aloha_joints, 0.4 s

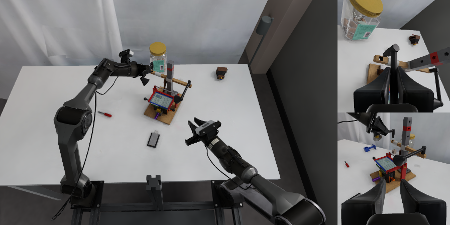R joints 12 55 -11 -6 -22 5, 248 -149 197, 82 50 -29, 52 -85 -1, 23. L joints -5 121 -102 -54 45 26, 518 54 206, 46 -68 -57, -33 -73 60, 11. Camera -142 -38 951, 50 -1 -87, -1 -100 1
[-0.093, 2.116, -1.779, -0.946, 0.777, 0.452, 0.11, 0.217, 0.952, -0.192, -0.104, -0.376, 0.089, 0.23]

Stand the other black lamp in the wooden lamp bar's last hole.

[-0.084, 2.119, -1.762, -0.974, 0.785, 0.487, 0.00, 0.217, 0.952, -0.193, -0.104, -0.376, 0.089, 0.24]
